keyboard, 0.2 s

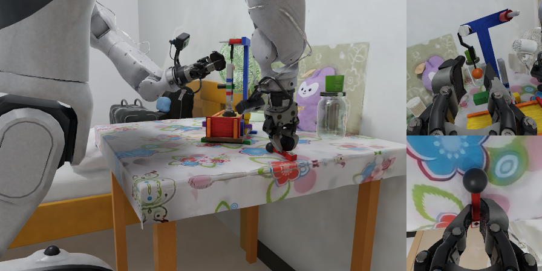R 188 185 743, 10 98 14, 88 -15 45, 10. L 52 -23 1003, 88 -32 -34, -25 29 -92, 24. Camera 207, 0 20 98, 100 0 0

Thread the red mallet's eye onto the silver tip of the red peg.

R> a2 r19 w2 i1 e1 x10 L> a15 f8 s14 i5 e6 l2 z10
